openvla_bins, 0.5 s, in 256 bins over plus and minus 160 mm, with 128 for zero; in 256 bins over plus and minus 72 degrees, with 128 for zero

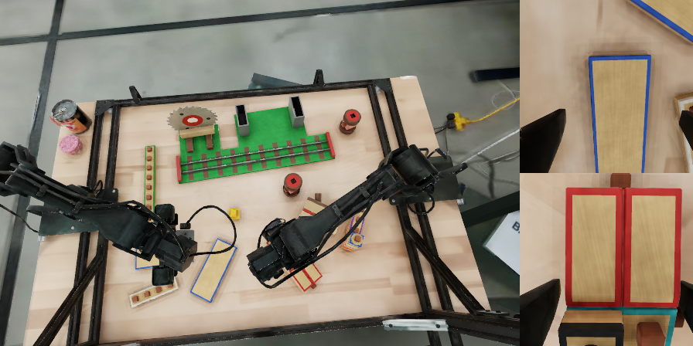R 79 214 810, 2 35 94, 79 -58 21, 76. L -226 194 788, 5 36 93, 9 93 -37, 79. Camera 890, -2 -36 -93

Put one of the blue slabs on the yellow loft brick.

126 101 56 123 115 122 247 128 128 130 128 126 127 255
